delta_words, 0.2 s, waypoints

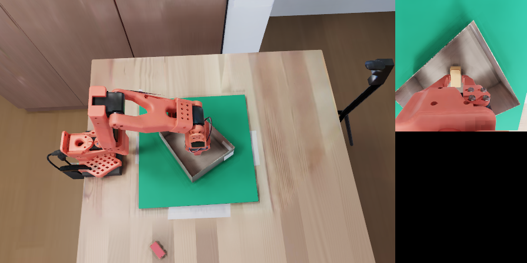R -1 634 195, 0 100 -1, 5 -1 -100, 14. Camera 664, 0 94 35, 100 0 0

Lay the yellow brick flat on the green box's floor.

R down 1 open 13
